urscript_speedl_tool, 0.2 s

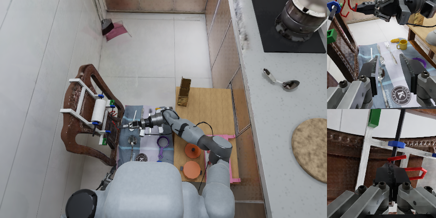R -241 1082 371, -96 -14 -22, 19 -96 -19, 4. L -220 1091 165, 24 37 90, 97 0 -26, 28. Camera 1420, 1 91 41, 100 -1 0

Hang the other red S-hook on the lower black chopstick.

speedl(in_tool([0.000, -0.015, 0.011, -0.03, 0.11, 0.02]), a=5) # right
rq_move(255) # right
speedl(in_tool([0.000, 0.000, 0.000, 0.00, 0.00, 0.00]), a=5) # left
rq_move(184) # left
